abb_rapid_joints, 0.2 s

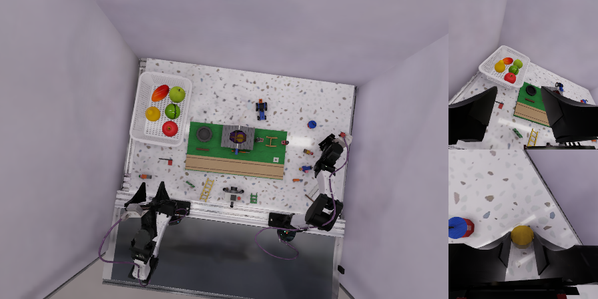R joints -17 107 53 17 10 7, 435 -463 32, 70 -40 -59, -49 -87 1, 40. L joints -11 10 54 -45 -24 -23, 137 332 336, 98 22 -2, 21 -90 38, 87. Camera 274 52 1429, 4 1 -100, 13 -99 -1
T_ROB_R: MoveAbsJ [-17.0,107.2,53.2,17.1,9.7,7.4], vmax, fine, tool0;
T_ROB_R: g_MoveTo 39.6;
T_ROB_L: MoveAbsJ [-11.2,9.8,53.6,-45.1,-23.9,-23.0], vmax, fine, tool0;
T_ROB_L: g_MoveTo 86.8;

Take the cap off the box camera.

T_ROB_R: MoveAbsJ [-17.1,108.4,52.8,19.3,9.0,7.4], vmax, fine, tool0;
T_ROB_R: g_MoveTo 28.4;
